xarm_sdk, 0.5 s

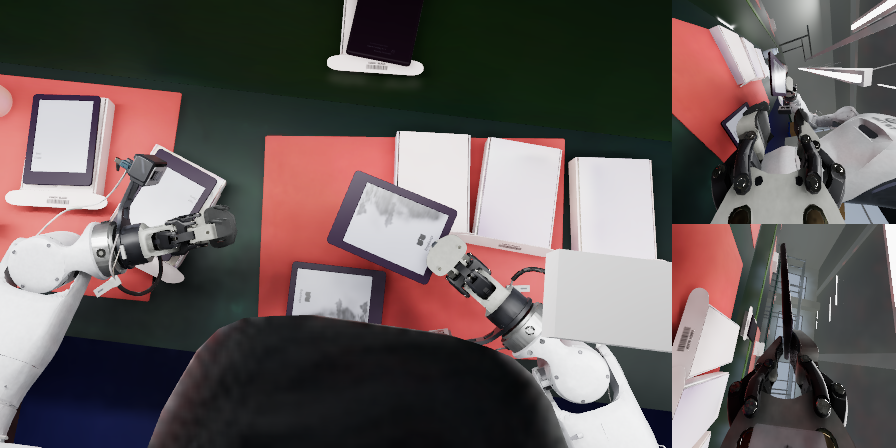R 320 -127 171, 58 82 -1, -18 14 97, 9. L 313 170 184, 32 -95 3, -26 -6 97, 31. Camera 184 0 1004, 18 2 -98, 12 -99 0
right.set_servo_cartesian([320.2, -127.3, 170.9, 90.7, 13.2, 144.9])
right.set_gripper_position(64)
left.set_servo_cartesian([312.8, 170.4, 184.1, 88.3, -15.1, 18.9])
left.set_gripper_position(221)

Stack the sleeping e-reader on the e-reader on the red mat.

right.set_servo_cartesian([314.2, -77.9, 182.6, 86.3, 14.6, 152.6])
right.set_gripper_position(0)
left.set_servo_cartesian([312.1, 152.0, 186.1, 86.4, -15.7, 14.2])
left.set_gripper_position(224)
